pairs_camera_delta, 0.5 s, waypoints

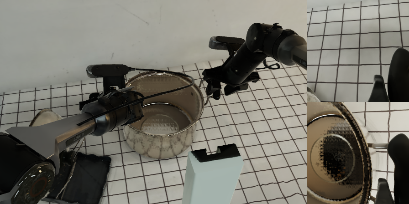R 168 -31 911, -29 46 84, 95 3 31, 45. L -115 4 873, -28 -1 96, 96 -4 28, 45. Camera 813, 0 -65 -76

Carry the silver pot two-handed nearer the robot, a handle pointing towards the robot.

R: position x=-6 y=+2 z=+6 rotation rx=+0.9 ry=-0.9 rz=-0.2 grip=-14 | L: position x=-3 y=+0 z=+8 rotation rx=+0.3 ry=-0.1 rz=-1.1 grip=-35
